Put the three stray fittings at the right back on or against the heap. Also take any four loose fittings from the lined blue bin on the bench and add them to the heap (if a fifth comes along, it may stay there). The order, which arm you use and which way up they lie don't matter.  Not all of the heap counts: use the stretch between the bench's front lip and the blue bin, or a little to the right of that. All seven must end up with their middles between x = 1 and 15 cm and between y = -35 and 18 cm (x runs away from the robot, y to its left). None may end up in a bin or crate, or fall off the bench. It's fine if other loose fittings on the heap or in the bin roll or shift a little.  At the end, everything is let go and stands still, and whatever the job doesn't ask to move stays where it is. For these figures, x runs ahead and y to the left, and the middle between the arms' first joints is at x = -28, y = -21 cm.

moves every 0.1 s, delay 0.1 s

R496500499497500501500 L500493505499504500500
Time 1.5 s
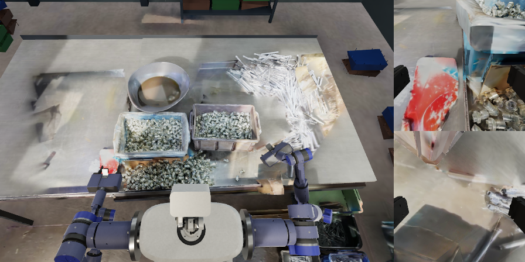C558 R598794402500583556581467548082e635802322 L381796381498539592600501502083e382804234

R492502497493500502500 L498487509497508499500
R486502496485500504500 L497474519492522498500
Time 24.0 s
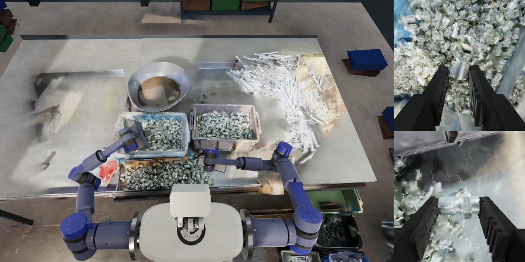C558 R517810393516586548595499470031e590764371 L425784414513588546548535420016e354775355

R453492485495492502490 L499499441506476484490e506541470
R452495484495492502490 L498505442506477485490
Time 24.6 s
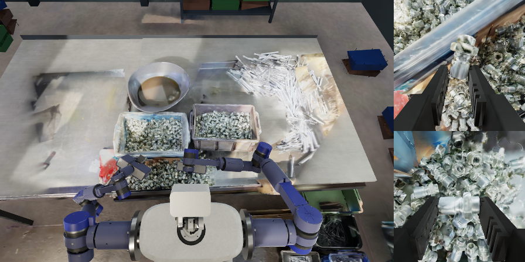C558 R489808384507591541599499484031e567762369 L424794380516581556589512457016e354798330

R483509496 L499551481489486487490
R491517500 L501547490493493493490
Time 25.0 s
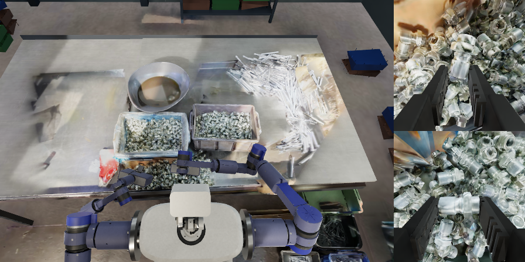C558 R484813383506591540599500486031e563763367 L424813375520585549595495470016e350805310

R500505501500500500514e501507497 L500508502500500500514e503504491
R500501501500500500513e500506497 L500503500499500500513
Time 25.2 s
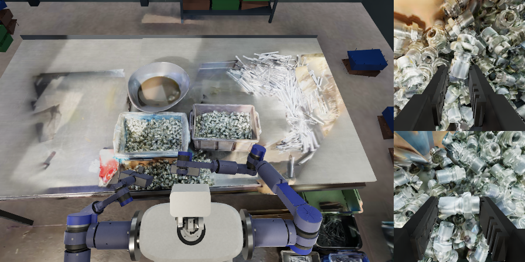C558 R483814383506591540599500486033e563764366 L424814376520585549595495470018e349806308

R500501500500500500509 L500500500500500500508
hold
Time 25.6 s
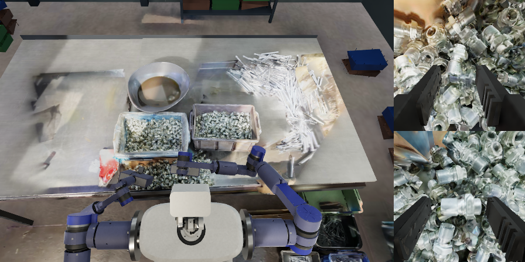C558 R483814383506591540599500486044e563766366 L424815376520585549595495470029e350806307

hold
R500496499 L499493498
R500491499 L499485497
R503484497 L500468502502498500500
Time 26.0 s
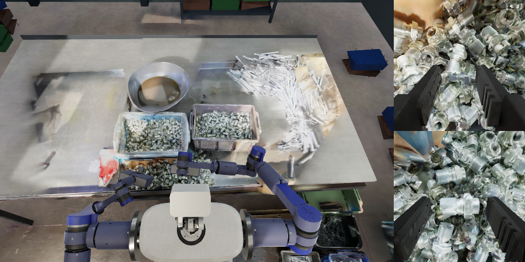C558 R484813383506591540599500486044e563765366 L424812375520585549595495470029e352806310

R507478495 L501453507503496500500
R516483497 L504449520506493500511
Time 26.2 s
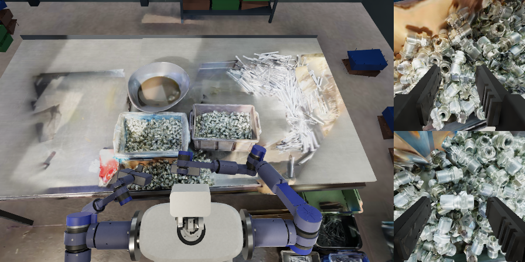C558 R484808381506591540599500487044e564764367 L424802377518584551596496473029e357805319

R524489498500498500500 L508448532509490499511e540486556
R533492499501497500500 L510461542501489500506e543479558
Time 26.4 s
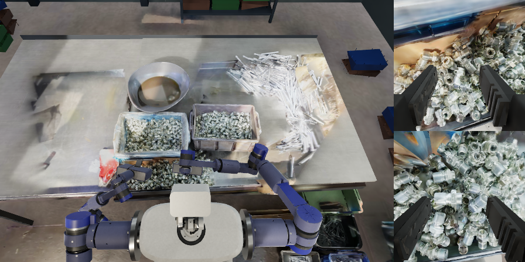C558 R488806381505591540599500487044e566763368 L425794381515582556598497478037e363803328

R540493498501497500500 L514471551494489500500
R543495498501497500500 L514484556489486501500
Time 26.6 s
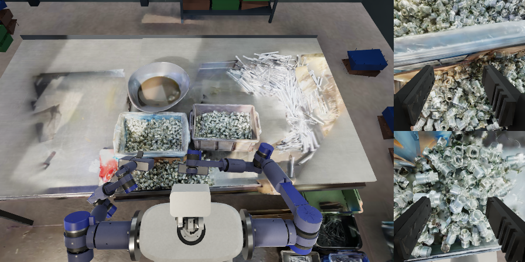C558 R496805380504591541599500490044e573763369 L427787391510582556599497487040e372799340

R544497498501496500500 L514495557486484501500
R544497498501496500500 L514504557485483501500e527464537
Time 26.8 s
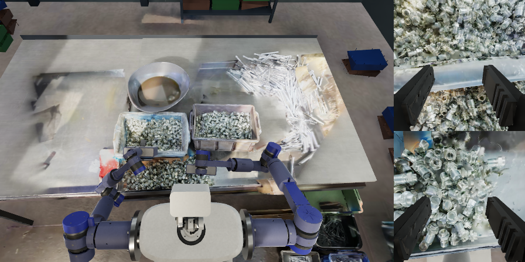C558 R505804380503591542600500492044e583764371 L430785403503588548600497499040e380792350

R544498499501497500500 L514509556485482501500e524462534
R544499499501497500505 L513516553486484501500
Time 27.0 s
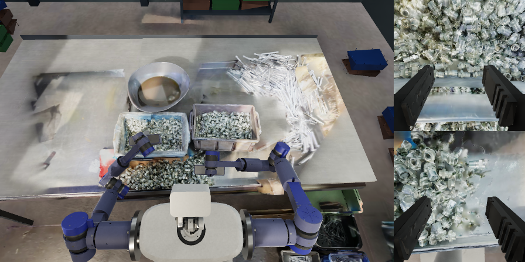C558 R514803379502591542600500495044e593764371 L432787415497593537599498513040e386785358

R543498499501497500505e548491498 L512523551487486501500
R538498499e542489497 L507534538492491501500
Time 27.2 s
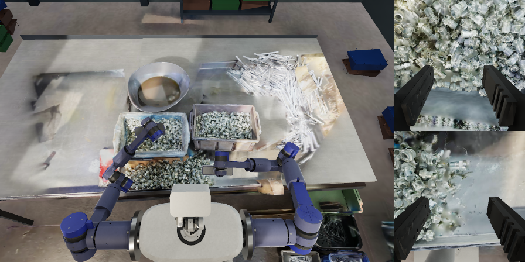C558 R526802379500590543600500498049e605762370 L435793429491597523596502528040e392777364

R532499499500499499500 L502541525496496500500
R521499499 L500532513
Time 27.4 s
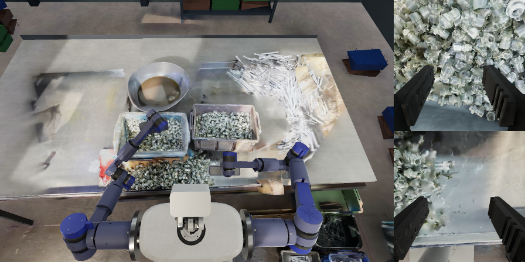C558 R533802379501590543600500499049e612761369 L436801435491597521595502531040e394776364

R513500500 L498520506
R506500500 L499511502
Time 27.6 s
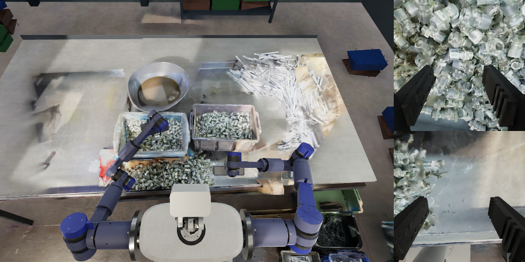C558 R536802379501590543600499499049e616760369 L436805436492598520595502531040e394777364

L500503500
hold
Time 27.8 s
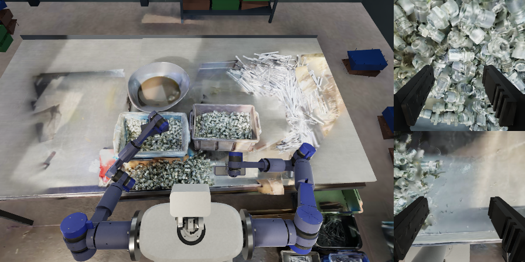C558 R536802379501590543600499499049e616760369 L436806436491598520595502531040e394778363

hold
L499506502501499500500
L499511503501498500500
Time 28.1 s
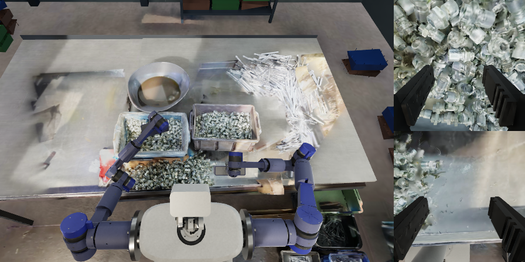C558 R536802379501590543600499499049e616760369 L436807437491598520595502531040e394778363

L499517503
L499521504500498500500
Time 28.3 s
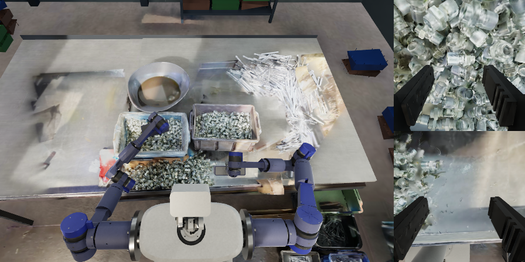C558 R536802379501590543600499499049e616760369 L436810437491597521595502532040e394779362

L498518503
L498513502
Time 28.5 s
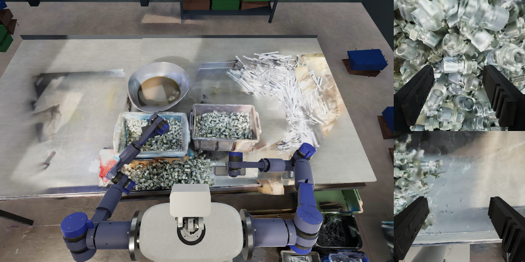C558 R536802379501590543600499499049e616760369 L436815438491597521594502533040e394781361

L499510502
L499508502
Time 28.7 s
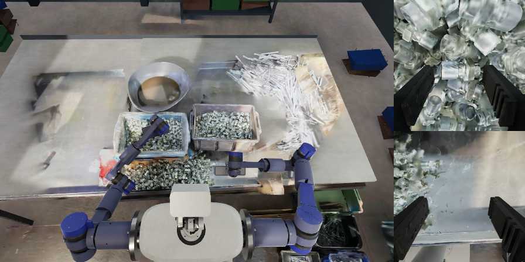C558 R536802379501590543600499499049e616760369 L436816439491597521594502534040e394781361

L499504501500500500460
L500502500500500500460
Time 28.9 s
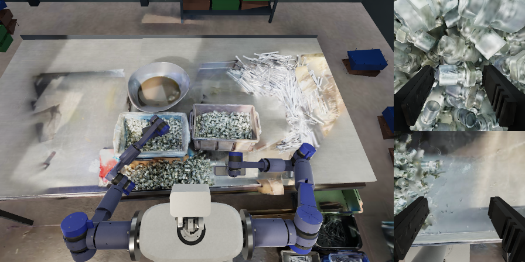C558 R536802379501590543600499499049e616760369 L436818439491597521594501534033e394781361

L500501500500500500467
L499500500500500500467
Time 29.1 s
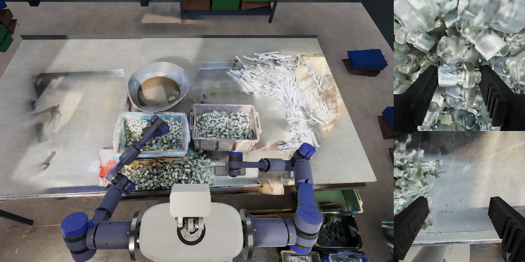C558 R536802379501590543600499499049e616760369 L436818439491597521594502534033e394781361

L500500500500500500467
L500500500
L500494498
L501488497
L502477493
L503468489
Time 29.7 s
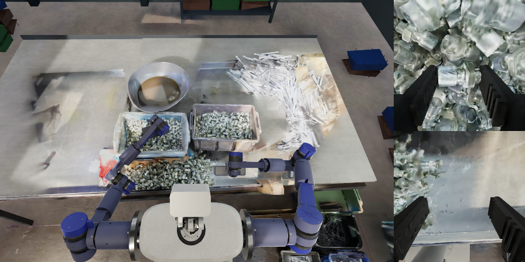C558 R536802379501590543600499499049e616760369 L435814438490597521594502534033e394780361

L502473490
L502480492
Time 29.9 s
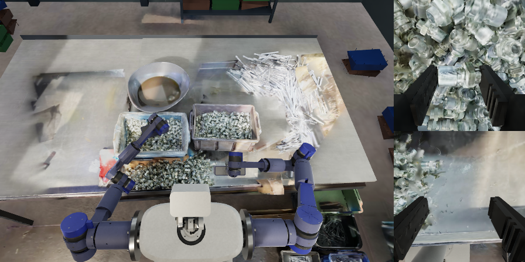C558 R536802379501590543600499499049e616760369 L436808436490597521594502534033e394780362

L501490496
L501497499
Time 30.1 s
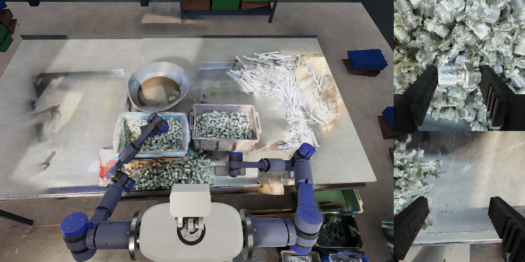C558 R536802379501590543600499499049e616760369 L436805434490597521594502534033e394779363

hold
hold
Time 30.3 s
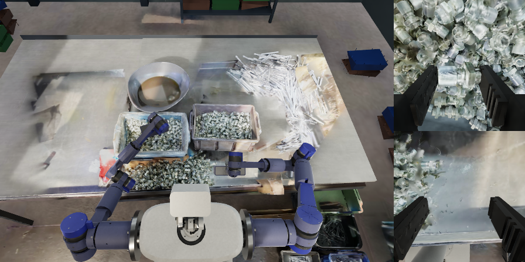C558 R536802379501590543600499499049e616760369 L436805434491597521594502534033e394779363

L500494496501501500490
L501488491
L501476481505503499490
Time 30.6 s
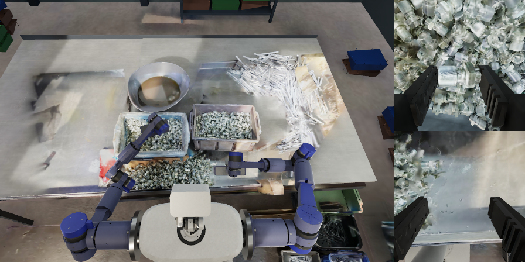C558 R536802379501590543600499499049e616760369 L437803433491597522594502533033e394779362

L502464472509506498490
L503464462512509497490
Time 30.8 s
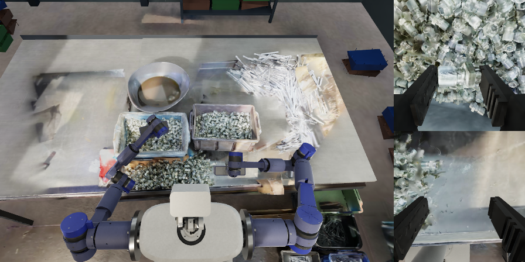C558 R536802379501590543600499499049e616760369 L438794426494596529596498528033e393781361

L504466455514511496490
L504476449515511496490
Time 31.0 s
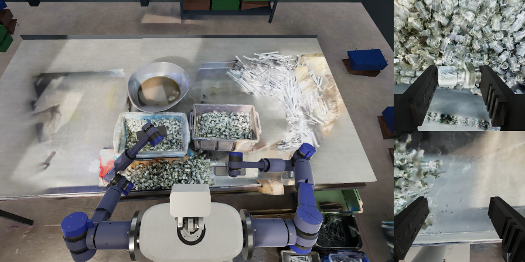C558 R536802379501590543600499499049e616760369 L438786416499592539598493519033e390785358

L504485445516511496490e477521480
L503499443514510497490e473522476
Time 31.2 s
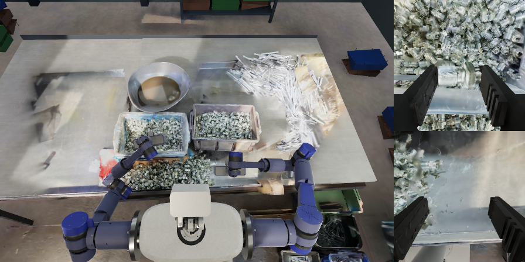C558 R536802379501590543600499499049e616760369 L439783405505586550599488511033e386790353

L503507443512510498490
L503523449506507500490
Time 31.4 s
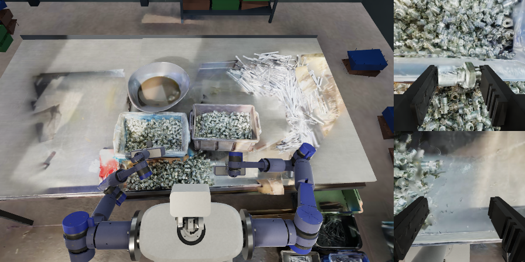C558 R536802379501590543600499499049e616760369 L440784395509583556599487504033e382793349

L502535454501504502490
L501546462497503505490
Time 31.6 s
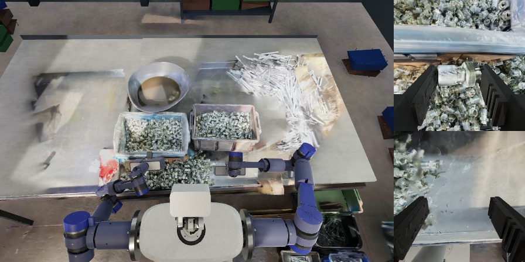C558 R536802379501590543600499499049e616760369 L440789385511581558599487499033e378798342

L501554471494503507490
L500549483495501505490
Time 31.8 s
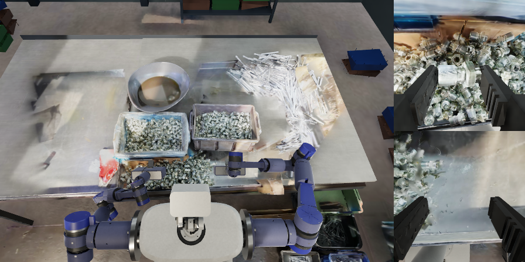C558 R536802379501590543600499499049e616760369 L441802376508583555600492496033e374803334

L500543492498500503490
L500530497
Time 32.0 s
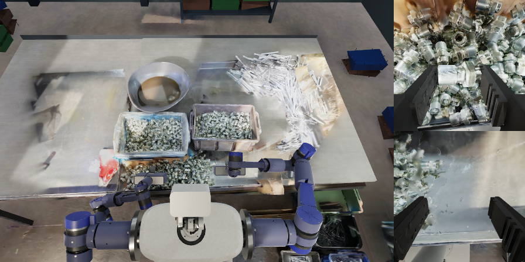C558 R536802379501590543600499499049e616760369 L441812374507584553600495496033e370805329

L499517501
L500507502499500500514
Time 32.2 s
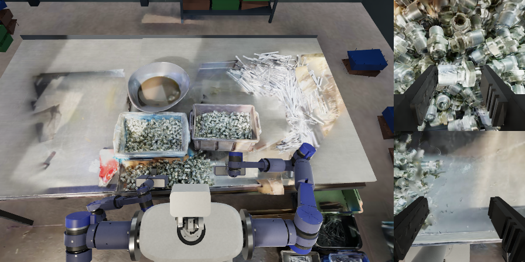C558 R536802379501590543600499499049e616760369 L441815374506585553600495496033e368806326

L500502501500500500513
L500500500500500500510
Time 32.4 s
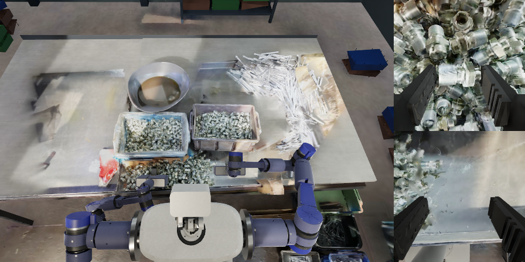C558 R536802379501590543600499499049e616760369 L441816374506585553600495496041e367806326

hold
hold
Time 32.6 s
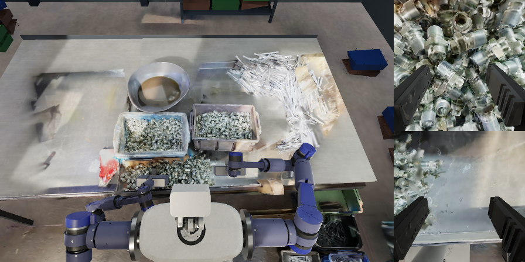C558 R536802379501590543600499499049e616760369 L441816374506585553600495496046e367806326

hold
L500493498
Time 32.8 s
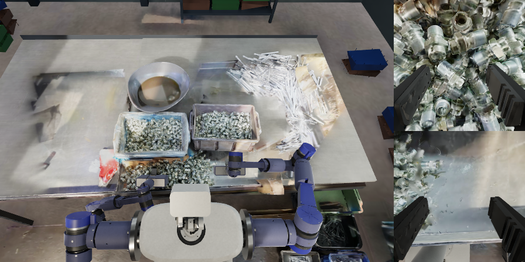C558 R536802379501590543600499499049e616760369 L441816374506585553600495496046e367806326

L499486496
L491475497
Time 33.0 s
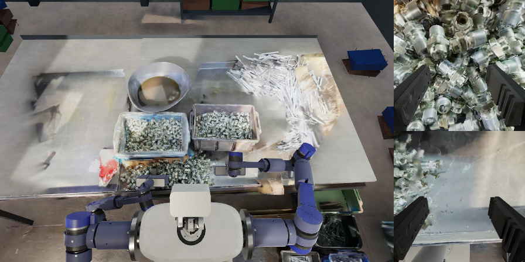C558 R536802379501590543600499499049e616760369 L441814374506585553600495497046e368805327

L482467497
L467470501501501498500
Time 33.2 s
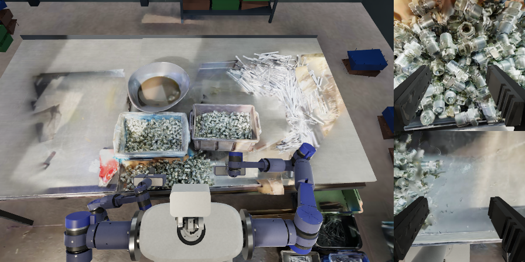C558 R536802379501590543600499499049e616760369 L437807373506585552600495497046e368804329

L455474505500502497500
L446481507500501498500
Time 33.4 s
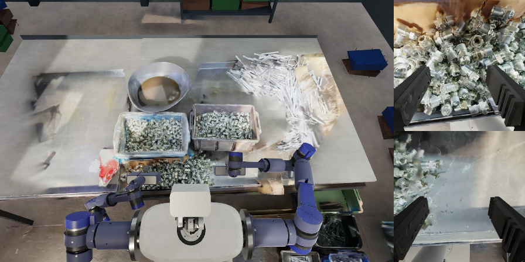C558 R536802379501590543600499499049e616760369 L431802374509584553600493495046e364803329

L444487506500501498500
L446491506500501498500
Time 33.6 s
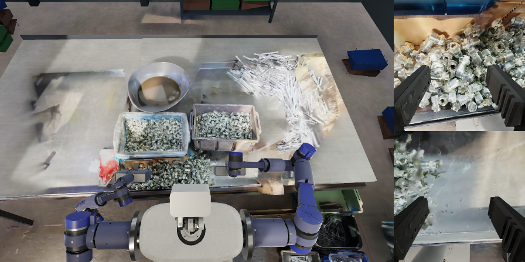C558 R536802379501590543600499499049e616760369 L418798375510584553599492494046e354801325

L449493505
L465496503
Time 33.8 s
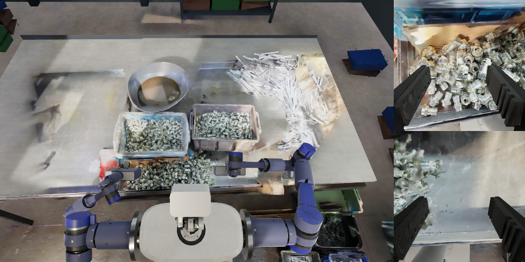C558 R536802379501590543600499499049e616760369 L407796376512584553599490493046e344799318

L478497502
L491499500
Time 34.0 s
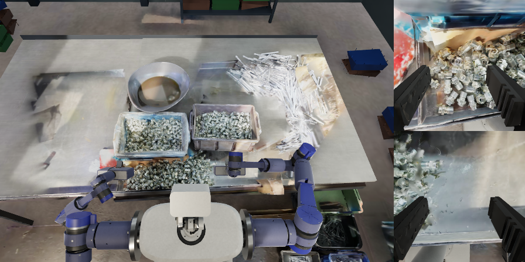C558 R536802379501590543600499499049e616760369 L400795377513584553599490493046e338797313

L498500500
hold
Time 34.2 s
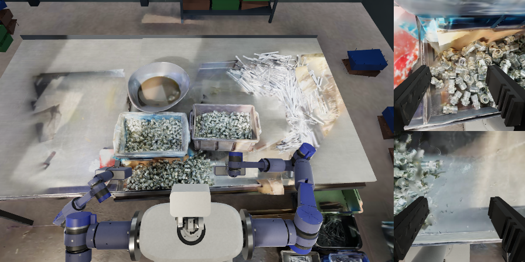C558 R536802379501590543600499499049e616760369 L399795377512584553599490493046e337797313

hold
hold
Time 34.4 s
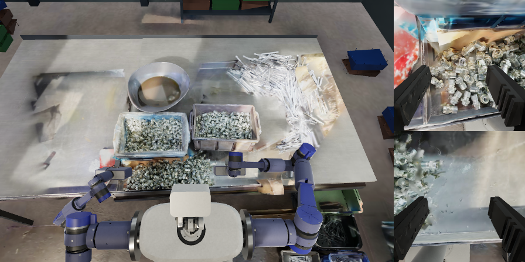C558 R536802379501590543600499499049e616760369 L399795377512584553599490493046e337797313

hold
hold
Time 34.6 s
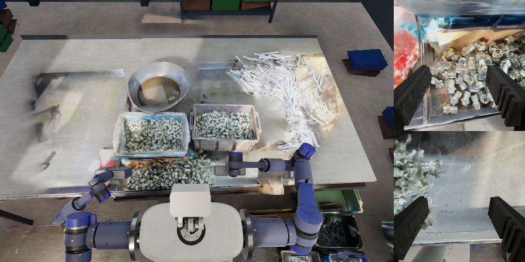C558 R536802379501590543600499499049e616760369 L399795377512584553599490493046e337797313

hold
hold
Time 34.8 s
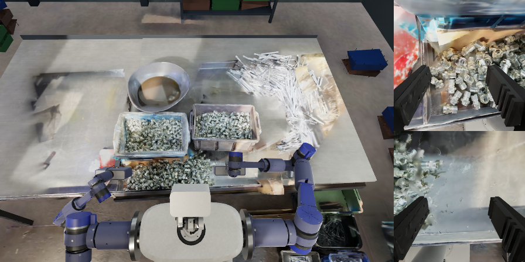C558 R536802379501590543600499499049e616760369 L399795377512584553599490493046e337797313

hold
hold
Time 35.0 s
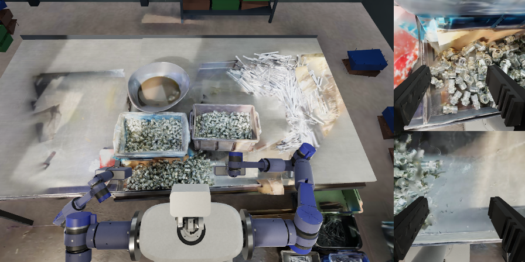C558 R536802379501590543600499499049e616760369 L399795377512584553599490493046e337797313

hold
hold
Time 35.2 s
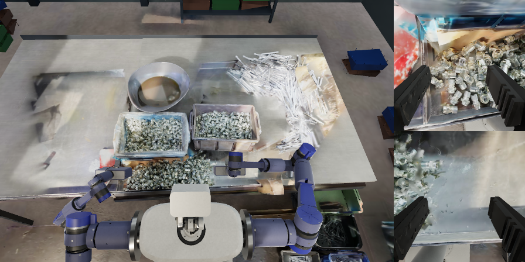C558 R536802379501590543600499499049e616760369 L399795377512584553599490493046e337797313

hold
hold
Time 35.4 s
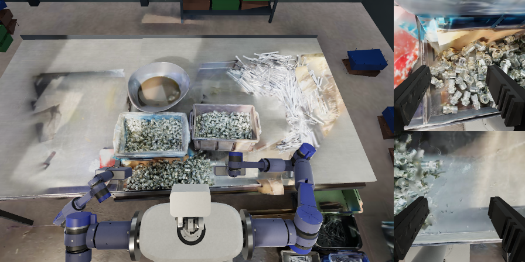C558 R536802379501590543600499499049e616760369 L399795377512584553599490493046e337797313

done
